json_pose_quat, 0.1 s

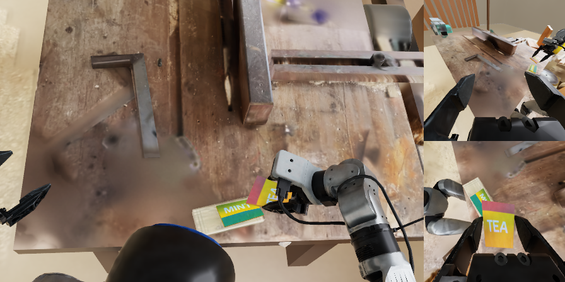R 303 -94 73, -5 65 -76, 100 2 -5, 53. L 160 279 206, 88 -39 -26, -38 -92 9, 82. Camera -19 -10 857, 44 5 -89, 29 -95 9
{"right": {"position": [0.303, -0.094, 0.073], "rotation": [0.263, -0.663, -0.664, -0.225], "gripper": 0.053}, "left": {"position": [0.160, 0.279, 0.206], "rotation": [0.154, 0.784, -0.130, 0.587], "gripper": 0.082}}

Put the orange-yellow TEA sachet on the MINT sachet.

{"right": {"position": [0.281, -0.070, 0.080], "rotation": [0.285, -0.544, -0.765, -0.193], "gripper": 0.012}, "left": {"position": [0.160, 0.279, 0.205]}}
